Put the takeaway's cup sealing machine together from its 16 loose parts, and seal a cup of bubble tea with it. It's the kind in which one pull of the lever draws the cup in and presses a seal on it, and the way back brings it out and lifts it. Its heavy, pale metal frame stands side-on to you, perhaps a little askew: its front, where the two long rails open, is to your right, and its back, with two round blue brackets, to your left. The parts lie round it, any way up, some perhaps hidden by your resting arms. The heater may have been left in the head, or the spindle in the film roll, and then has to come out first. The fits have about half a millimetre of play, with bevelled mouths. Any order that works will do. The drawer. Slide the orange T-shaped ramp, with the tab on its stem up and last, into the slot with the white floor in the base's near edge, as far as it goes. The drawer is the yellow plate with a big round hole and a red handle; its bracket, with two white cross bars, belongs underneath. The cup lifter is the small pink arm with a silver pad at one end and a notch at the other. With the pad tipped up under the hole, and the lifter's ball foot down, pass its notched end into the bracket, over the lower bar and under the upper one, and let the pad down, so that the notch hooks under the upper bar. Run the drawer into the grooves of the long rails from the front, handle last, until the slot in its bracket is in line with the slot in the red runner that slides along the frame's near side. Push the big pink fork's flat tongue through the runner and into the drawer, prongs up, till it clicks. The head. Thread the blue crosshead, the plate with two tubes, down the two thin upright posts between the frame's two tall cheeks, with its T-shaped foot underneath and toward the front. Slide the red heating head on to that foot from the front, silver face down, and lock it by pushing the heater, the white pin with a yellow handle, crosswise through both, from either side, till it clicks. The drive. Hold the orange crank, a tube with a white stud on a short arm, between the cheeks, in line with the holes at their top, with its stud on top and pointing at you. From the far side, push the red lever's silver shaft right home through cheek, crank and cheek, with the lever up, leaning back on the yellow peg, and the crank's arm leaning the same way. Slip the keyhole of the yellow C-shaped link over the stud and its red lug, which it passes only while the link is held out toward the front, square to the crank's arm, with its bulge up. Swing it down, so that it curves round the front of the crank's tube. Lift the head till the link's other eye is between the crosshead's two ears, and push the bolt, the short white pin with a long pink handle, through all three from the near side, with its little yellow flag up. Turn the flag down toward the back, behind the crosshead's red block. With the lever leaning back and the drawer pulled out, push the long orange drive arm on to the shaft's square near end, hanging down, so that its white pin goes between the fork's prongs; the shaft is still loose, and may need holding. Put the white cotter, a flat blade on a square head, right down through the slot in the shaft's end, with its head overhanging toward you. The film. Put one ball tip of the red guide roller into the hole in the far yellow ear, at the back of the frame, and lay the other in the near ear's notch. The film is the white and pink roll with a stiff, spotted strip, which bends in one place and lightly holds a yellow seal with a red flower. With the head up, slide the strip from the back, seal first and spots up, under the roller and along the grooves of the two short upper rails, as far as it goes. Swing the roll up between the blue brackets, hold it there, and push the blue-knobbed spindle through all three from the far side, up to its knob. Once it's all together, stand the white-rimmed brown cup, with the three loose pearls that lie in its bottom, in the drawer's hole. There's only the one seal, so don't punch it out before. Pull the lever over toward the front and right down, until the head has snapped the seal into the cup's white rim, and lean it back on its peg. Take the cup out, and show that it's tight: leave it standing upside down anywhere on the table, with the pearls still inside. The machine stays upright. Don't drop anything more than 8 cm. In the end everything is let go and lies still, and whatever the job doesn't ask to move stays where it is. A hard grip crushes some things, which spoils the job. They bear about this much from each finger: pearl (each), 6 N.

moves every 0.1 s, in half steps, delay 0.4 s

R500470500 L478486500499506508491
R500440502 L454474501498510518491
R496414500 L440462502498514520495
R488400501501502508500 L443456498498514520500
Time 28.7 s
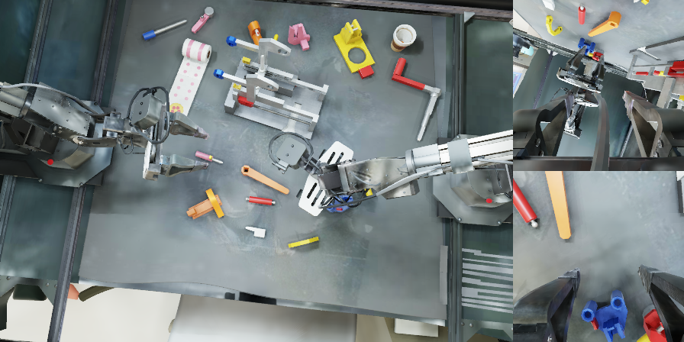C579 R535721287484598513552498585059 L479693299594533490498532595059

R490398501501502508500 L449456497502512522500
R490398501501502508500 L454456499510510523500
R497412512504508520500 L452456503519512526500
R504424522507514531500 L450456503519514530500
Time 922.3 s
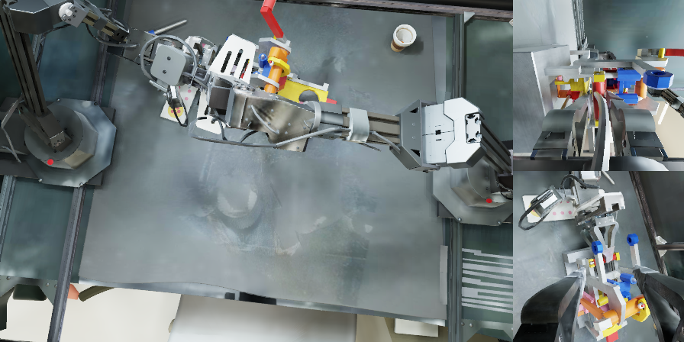C579 R488670329479580556540455580048 L497703344595501470500400498012

hold
hold
L488498505
L477498508
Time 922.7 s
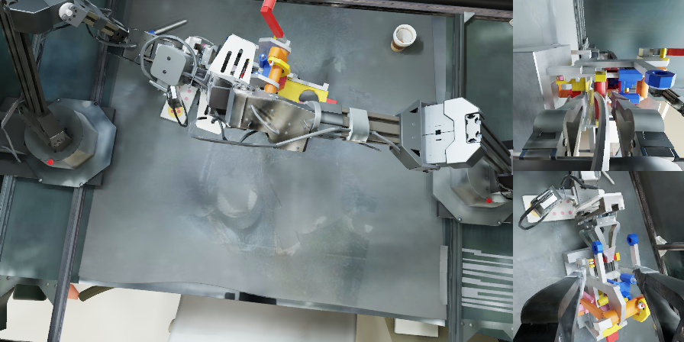C579 R488670329479580556540455580048 L497703344595501469501400498024

L469500511
L471498509
L474498503
L484498500
L484496500
L482496500
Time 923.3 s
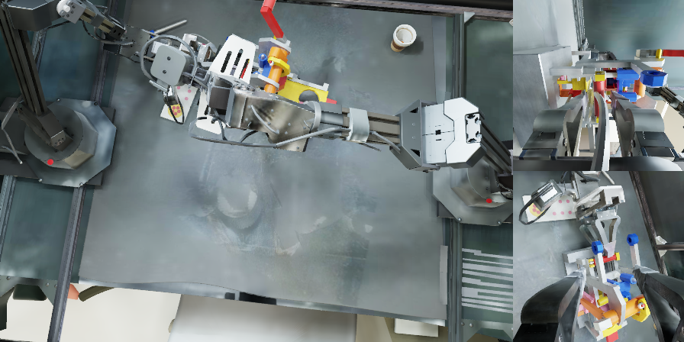C579 R488670329479580556540455580048 L494703346595501470500400498024

L478494502
L478494502
L484494502
L490494499
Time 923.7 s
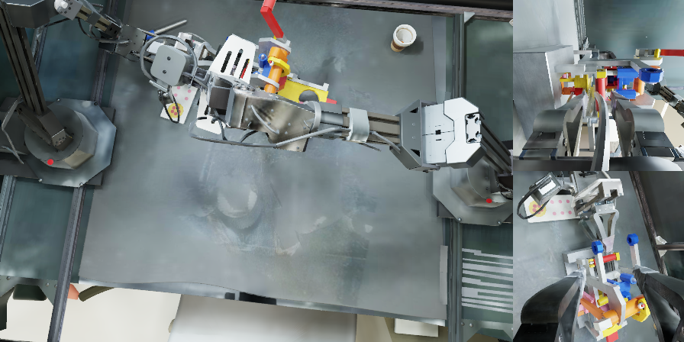C579 R488670329479580556540455580048 L491704347595501469501400499024

L494494497
L495494494
L495494494
L496494496
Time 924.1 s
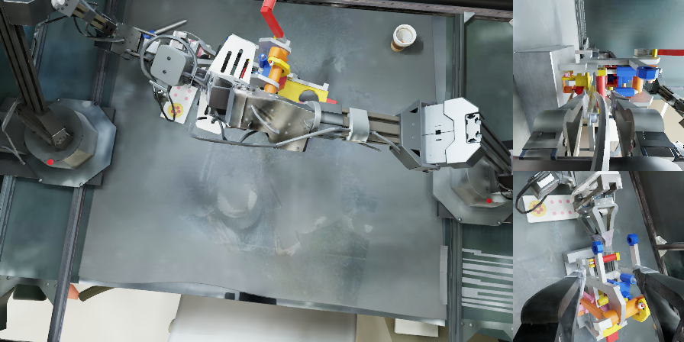C579 R488670329479580556540455580048 L489704347595501469501400499024

L498496496
L498496498
L498496498
L498498498
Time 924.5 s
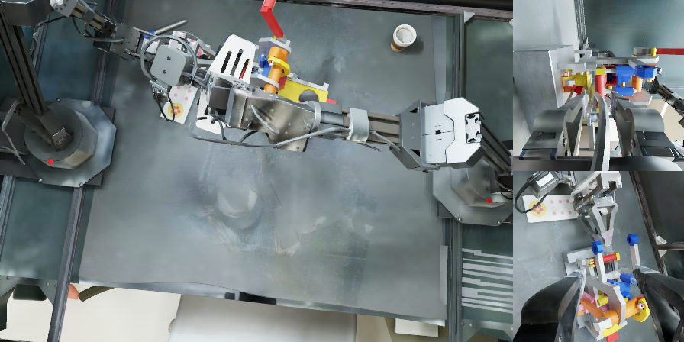C579 R488670329479580556540455580048 L489703347595501469501400499024

L498498498
L496498498
L498498496
L498498500
L498498498
hold
L486482505516500494500
L473466513531500489500
R525502485492494499500 L474468517535500488500
R554502473484490498500 L479478512533502489500
R565496469480490500500 L487486507529504491500
R571498469482492500500 L490488505527506491533
R573508469486494497500 L493488507527506491533
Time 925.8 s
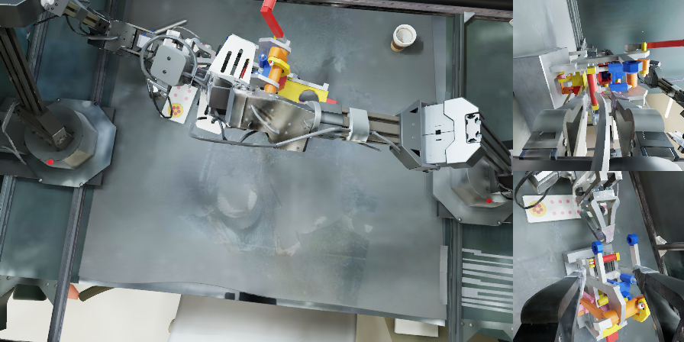C579 R489671328479581555538455581048 L486699349595501469496401484024

R575508464488494499500 L493488511527506491519
R552510473492494499500 L495488511519504494500
R551510471492494499500 L497492510519504494500
R561514466490494497500 L497490508525504491500
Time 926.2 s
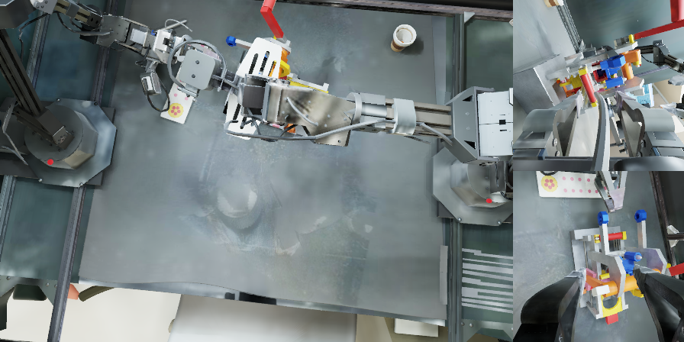C579 R501669323476586545533464587048 L484698349594502466490406468054

R570514459490494497500 L495490511529506491500
R549512467492496497500 L497490510519504494500
R549514463494494497500 L497492510519504492500
R558518460491494495500 L497490510523506492500
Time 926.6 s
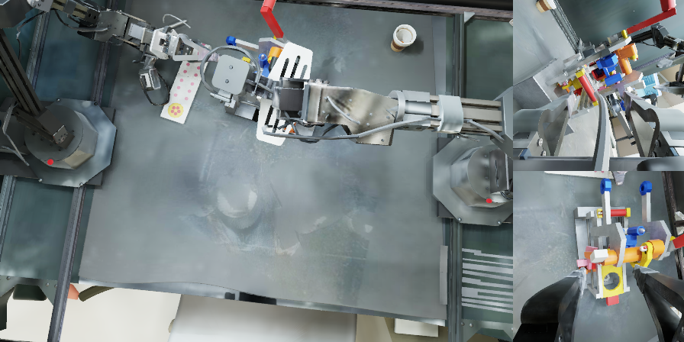C579 R512669319475588539531469590048 L483697350593503464485411456056

R568516457492494497500 L495492511527506491500
R549516465494494497500 L497494510519504494500
R549518465493494495500 L497492510521504492500
R558522462491494493500 L497492510523506492500
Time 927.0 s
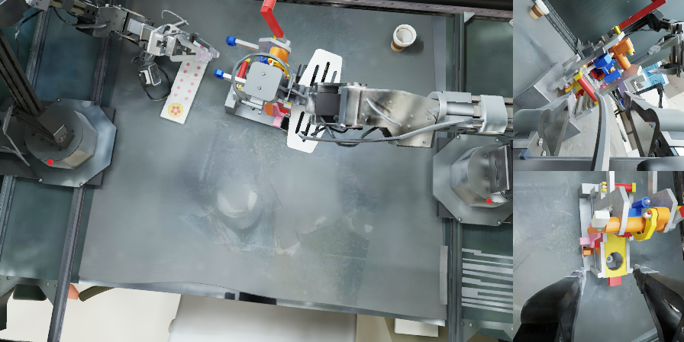C579 R523669314474590535528472592048 L482696351592504461480418446056

R568522457489494495500 L497492510527508491500
R549520465491494495500 L497494508521506494500
R549520465493494495500 L497494510521504492500
R558524462491494493500 L497492510523506492500
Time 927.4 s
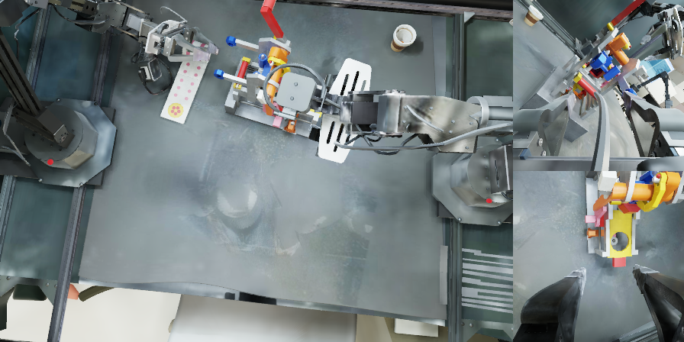C579 R534668309473591531526476594048 L481696351591505458475427437056

R568522457491492493500 L497492512527508491500
R549522467493494493500 L499492510519506492500
R549522465493494493500 L499492510521506492500
R558524462491494491500 L497494510523508492500
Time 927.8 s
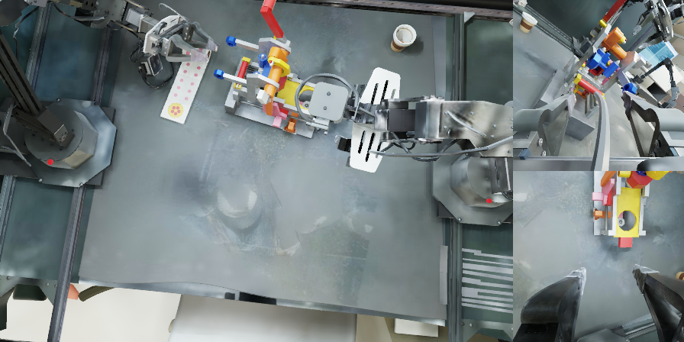C579 R544668304472592526524481595048 L480696352589507455469437429056

R570522457489494491500 L497494512527508491500
R549524467493494491500 L499494512519506492500
R549524467493494491500 L499494510519506492500
R558526462491492489500 L499494510523508492500
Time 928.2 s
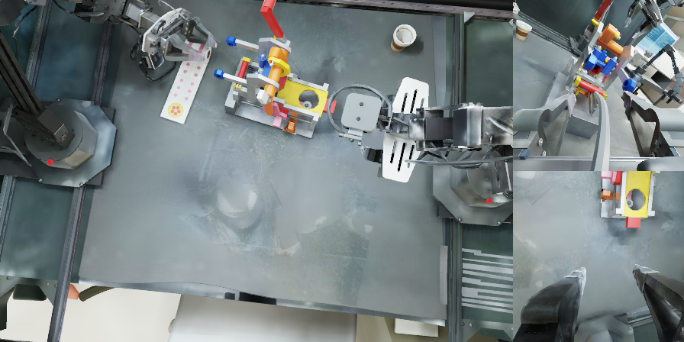C579 R555669299471593521521485597048 L480695353587509452463447423056

R568522457489492489500 L497496512527508491500
R549522467491494489500 L499496510519506492500
R543522470489492489500 L499494510519506492500
R543524472487490489500 L499496510521508492500
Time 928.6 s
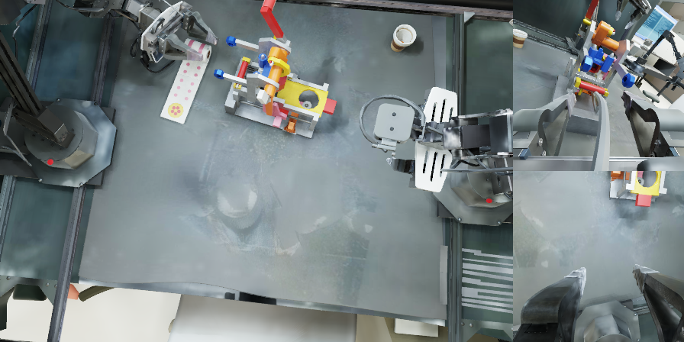C579 R566669294470594515518490598048 L479695353585511449457459420056

R541522472487490489500 L499496510521508492500
R536522474489490489500 L499496510518506494500
R528522477491492487500 L501498510514504495500
R515520484493494489500 L501496510510502495500
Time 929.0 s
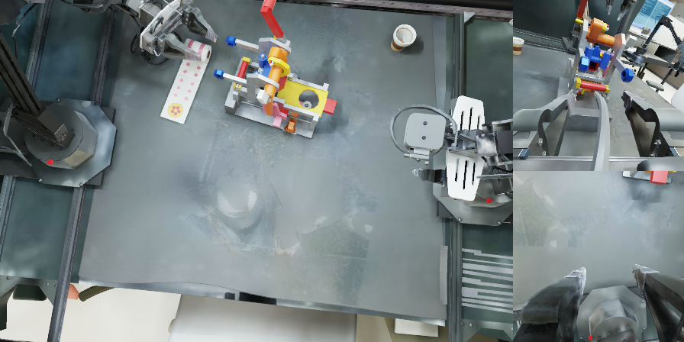C579 R576669289470595508514497599048 L478695354583514446452470418056

R505520491497496488500 L499496512521508492500
R497520494499498488500 L497498514533514489500
R496520496501498488500 L497498514539516484500
R496520496501498488500 L496498517539518484500
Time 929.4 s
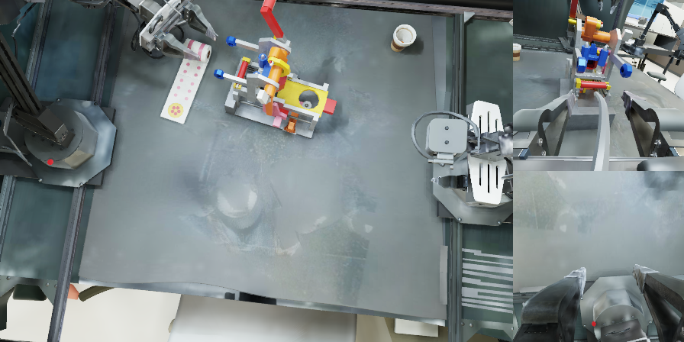C579 R581670286470595501509502600048 L478695354582516444448478417056

R496520496501498488500 L495500515539520484500
R495520494501498488500 L495502515539520486500
R495520494501498488500 L498502516539520486500
R494520497501498490500 L499504514539522486500
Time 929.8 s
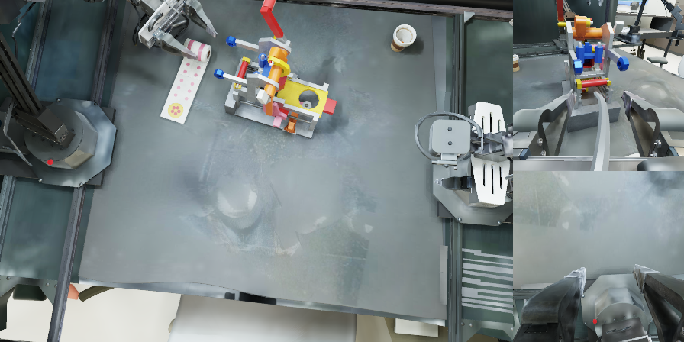C579 R582670286470595500509503600048 L477695355577521440439499421056

R494520497501498490500 L499502512539524484500
R494518497501498490500 L499502514539524484500
R494518497501498490500 L501504510537526484500
R495520494499498488500 L503504508537526484500
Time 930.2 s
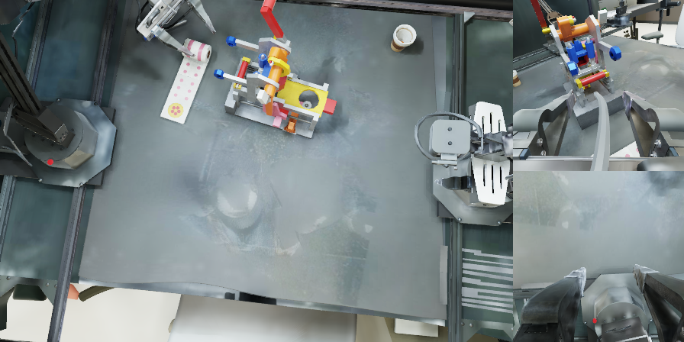C579 R582670286470595500509503600048 L476695357572529437431522431056

R493520495499498488500 L505502506525518489500
R493518495501498490500 L507500505512510495500
R494518497501498490500 L507498505506504497500
R494518497501498490500 L506500501
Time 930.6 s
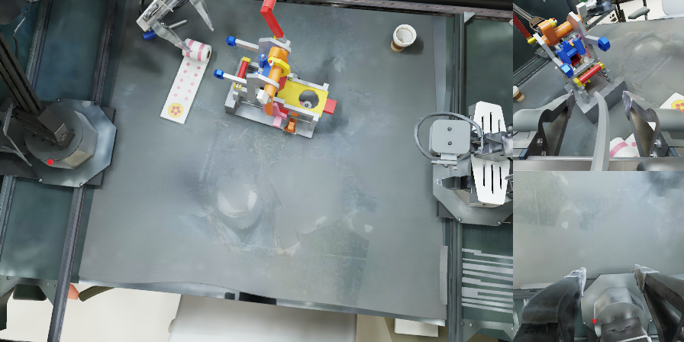C579 R582670286470595500509503600048 L475696359565537434425541449056

R494518497501498490500 L508500501
R494520497501498488500 L508498503
R494520497501498490500 L508498503
R495518494499498490500 L508498503
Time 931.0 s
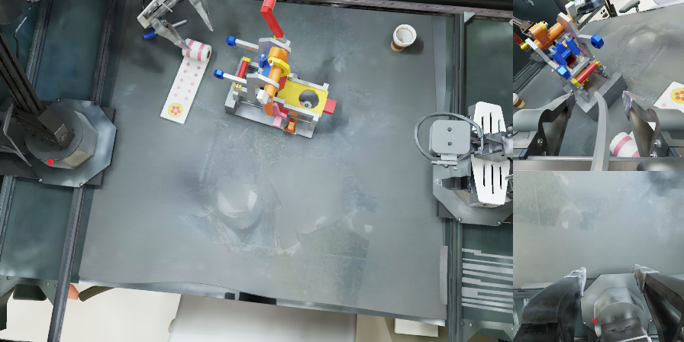C579 R582670286470595500509503600048 L474696359563539433423544453056

R493518495499498490500 L508498503
R493518495501498488500 L508498503
R494520497501498490500 L506498503
R494518497501498490500 L508498503
R494518497501500490500 L506498503
R494518497501498490500 L508498503
R494518497501498490500 L508498503
R493518495499498490500 L506498503
R493520495499498488500 L508500503
R493518495501498488500 L508498503
R494518497501498490500 L506498503
R494520497501498490500 L508498503
R493518495501498490500 L508498503
R493518495501498490500 L508498503
R494518497499498490500 L508498503
R493518495499498490500 L506498503
R493520495501498488500 L506498503
R494518497501500490500 L504500504
R493518495501498490500 L504498504
R491526495501498486500 L503502506513510493500
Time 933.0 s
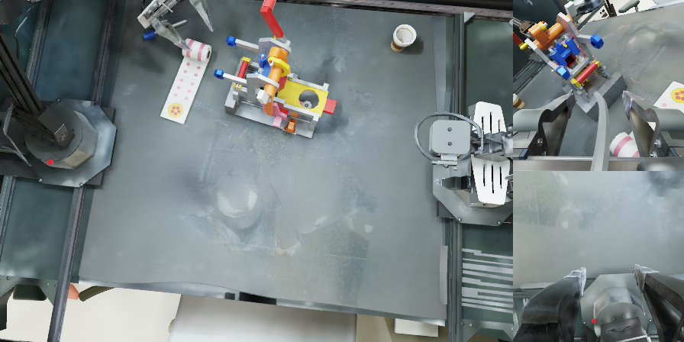C579 R582670286470595500509503600048 L475696359563539433423544454056

R487534493500498480500 L501502508527518487500
R489532493500498482500 L499504508533526485500
R491526493500500484500 L499504508533528487500
R493520495499498488500 L499504508533530487500
R493520495499498488500 L497504508533530487500
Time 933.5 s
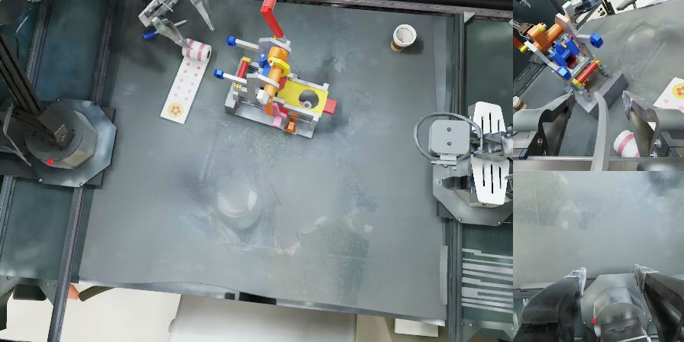C579 R582671286472596500509502600048 L475696360561542433423551461056

R493518495501498490500 L497506508531530487500
R494518497501498490500 L497506510531530487500
R494518497501498490500 L497506510531532487500
R493518495501498490500 L497506510529534487500
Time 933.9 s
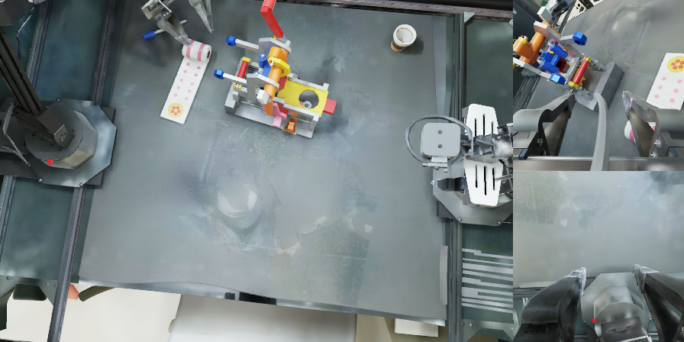C579 R581671285474596500509502600048 L474697361553550432423563486056

R493518495501498490500 L497506510529534487500
R493518495499498490500 L497506510529534487500
R495520494499498490500 L497508510529536489500
R493518495501498490500 L497508510527536489500
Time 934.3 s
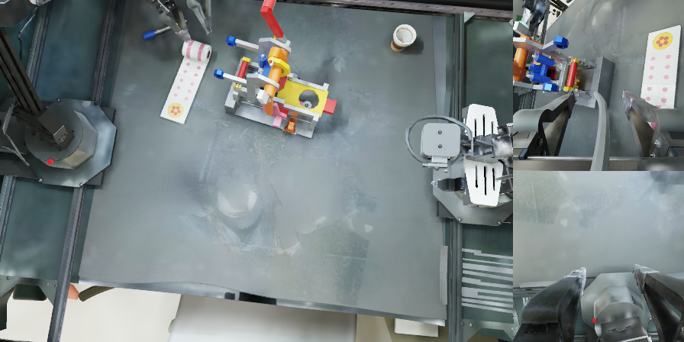C579 R581671286474596500509502600048 L473698362544559433429569513056

R495520494501498488500 L497508510525536489500
R495520494499498488500 L499508510525536487500
R495518494499498488500 L499508512525538489500
R493518495501498490500 L499510510523540490500
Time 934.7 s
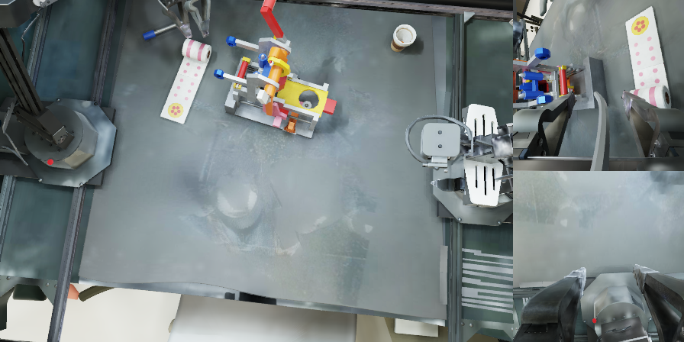C579 R581671285474596500509502600048 L472699364535567434440569539056

R494518497501498490500 L499508512523540490500
R493518495501498490500 L497510512521540492500
R493518495501498490500 L497510512521540492500
R494518497501498490500 L499512512519542492500
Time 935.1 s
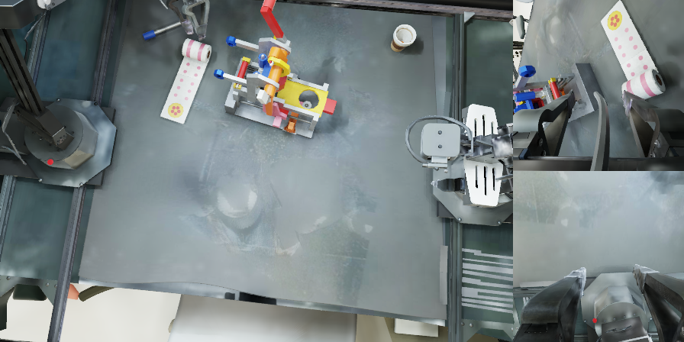C579 R581671285474596500509502600048 L471701365524574437456566561056

R495518494499498490500 L497516512518542494500
R493518495499498490500 L499516514518542494500
R493520495501498488500 L499516512516544494500
R493520495501498488500 L499516512514544495500
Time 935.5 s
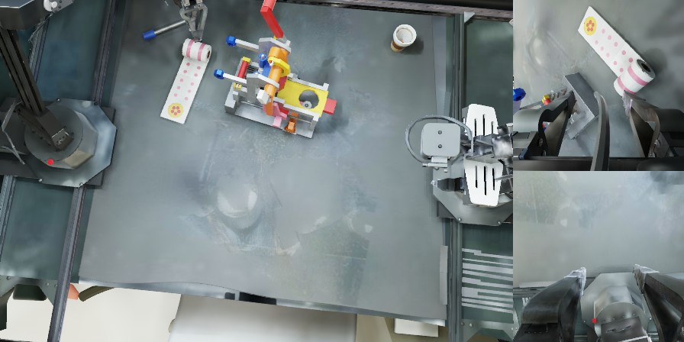C579 R581671286474596500509502600048 L470703366513580442477560577056

R495518494501498490500 L499522512512544497500
R496518496501498490500 L497526512510544499500
R495518494499498490500 L499528510506534499500
R495518494499498490500 L501526508502524502500
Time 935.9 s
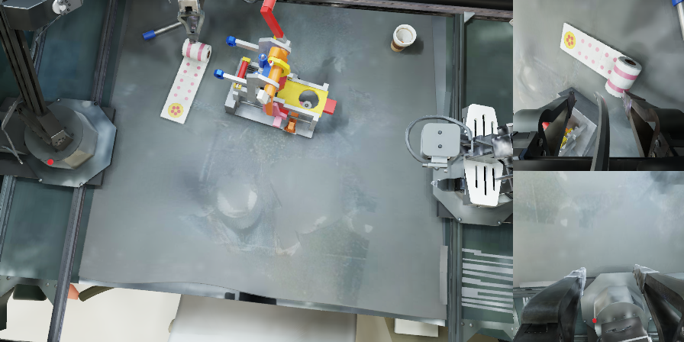C579 R581672285474597500509502600048 L469707368501585447501553585056

R493518495501500490500 L501522508500516502500
R493518495501498490500 L503518508500512502500
R493518495501498490500 L503516506500510500500
R493518495501498490500 L503512506500510500500
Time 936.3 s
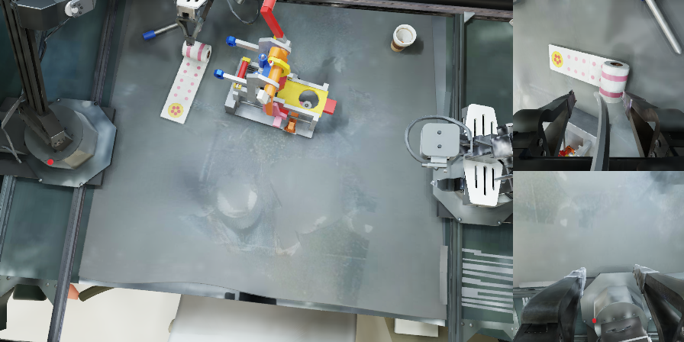C579 R581672285474597500509502600048 L468712369490586450519551584056

R495518494499498490500 L503512506502510500500
R495518494499498490500 L503512506502510500500
R493520495501498488500 L504508504502508500500
R493518495501498490500 L504502504
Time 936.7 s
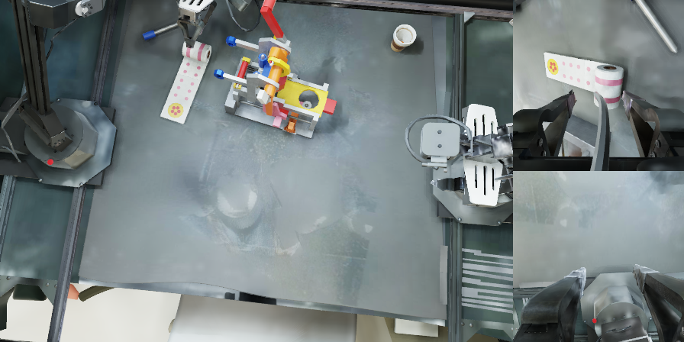C579 R581672286474597501509502600048 L468715370485585450523552582056

R495518494499498490500 L504498504
R495518494501498490500 L504498504
R493518495501498490500 L504496504
R495518494501498490500 L504498504
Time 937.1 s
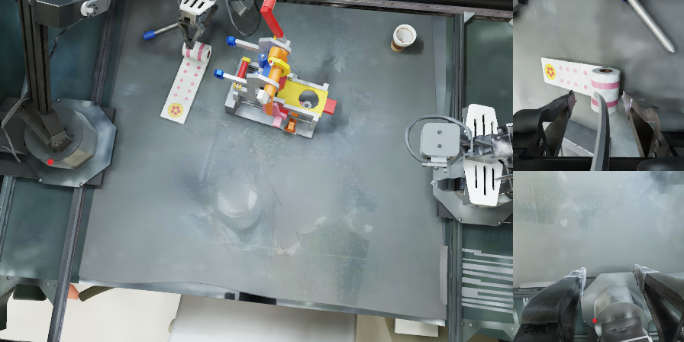C579 R581672286474597500509502600048 L468717370482585451526552581056

R493518495499498490500 L504498504
R495518494499498490500 L504498504
R493518495501498490500 L504498504
R493518495501498490500 L504498504
R493518495501498490500 L504496504
R495518494499498490500 L504496502
R495518494499498490500 L502498502
R495518494501498490500
R493520495501498488500
R493520495501498488500
R495518494501498490500
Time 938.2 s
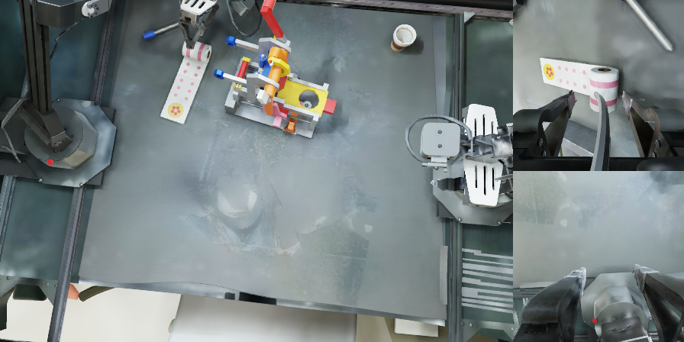C579 R581672285474597500509502600048 L468717370482586451527552581056

R495518494499498490500
R495518494499498490500
R493518495501498490500 L502496502
R493518495501498490500
R493518495501498490500
R493518495499498490500
R495518494499498490500
R495518494501498490500
R493518495501498490500
R493520495501498488500
R495518494499498490500
R495518494499498490500
R495518494501498488500 L500504498
R493520495501498488500 L497510494
R495518494501496490500 L497510494
R495518494501498490500 L495514490
R493518495499498490500 L493514489
R493518495499498490500 L495512488
R493518495501498490500 L495512488
R493518495501498490500 L495514488
R493518495501498490500 L495512488498498498500
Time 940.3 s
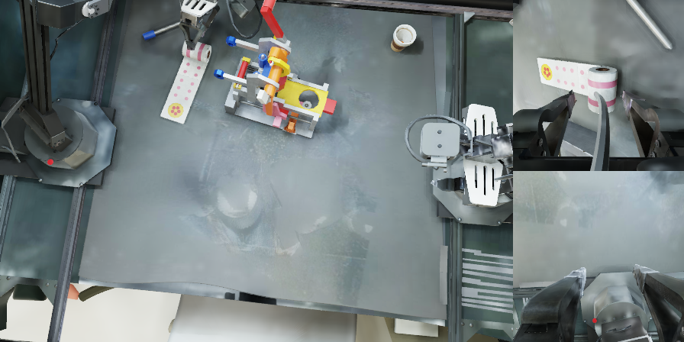C579 R581672286474597501510502600048 L468719370483586452527551581056

R493518495501498490500 L493512489
R495518494499498490500 L493514487
R495518494499498490500 L493510491
R493518495501498490500 L493510491
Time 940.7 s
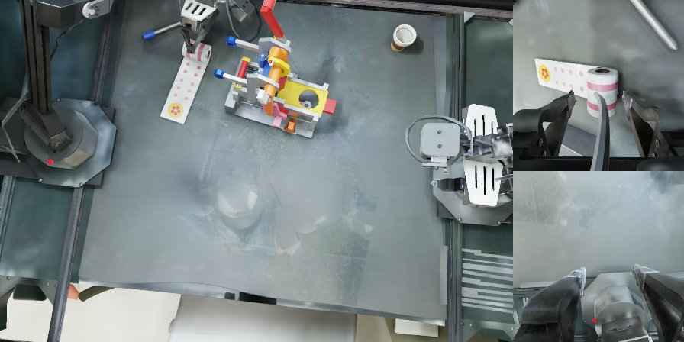C579 R581672286474597501510502600048 L468721369483586452527551581056

R493518495501498490500 L493512489
R493518495501498490500 L495510488
R493518495499498490500 L495510488
R495518494499498490500 L495510486
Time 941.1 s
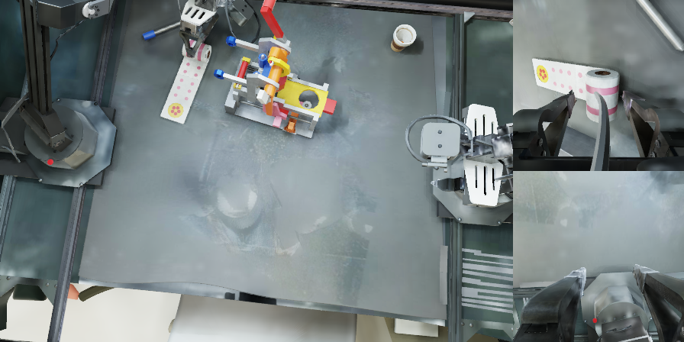C579 R581671285474597500510502600048 L467723367483586451527552581056

R493518495501498490500 L495510488
R493518495501498490500 L495504492
R495518494501496490500 L495502492
R493518495499498490500 L495500494
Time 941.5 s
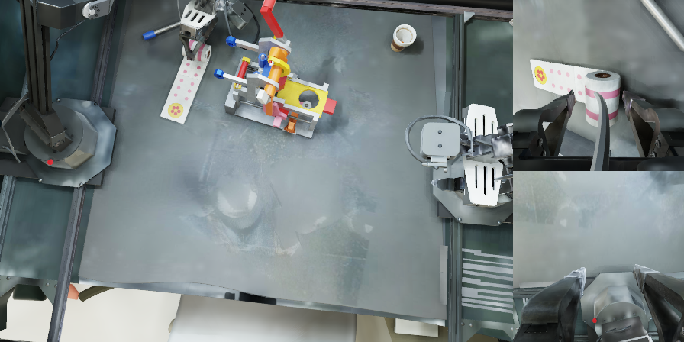C579 R581671285474597500510502600048 L467725366483586451527552581056

R493520495499498488500 L495500494
R493518495501498490500 L495502494
R495518494501498490500 L495500492
R493518495501498490500 L495500494
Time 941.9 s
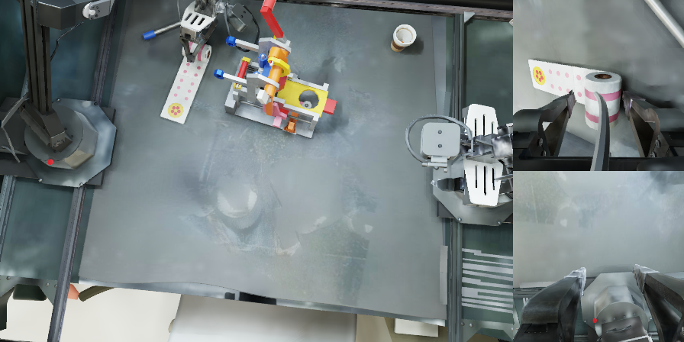C579 R581672285474597500509502600048 L467726366483586451527551581056

R494518497501498490500 L495500494
R495518494499498490500 L495500494
R495518494499498490500 L498498496
R493518495501498490500 L497498494
R493520495501498488500 L495498494
R493518495501498490500 L495498494
R495518494501498490500 L497498494
R495518494499498490500 L497498494
R495518494499498488500 L496500496
R495518494499498490500 L495498494
R495518494501498490500 L495498494
R494518497501498490500 L497498494
R493518495501498490500 L495498494
R493518495501498490500 L497498494
R493518495501498490500 L497500494
R495518494499498488500 L497498494
R493518495499498490500 L497500494
R493518495499498490500 L498498496
R493518495501498490500 L497498494
R495518494501498490500 L497498494
R493518495501498490500 L497498494498500500460
R494518497501498490500 L498498496498500500460
R493518495501498490500 L495500494498500500460
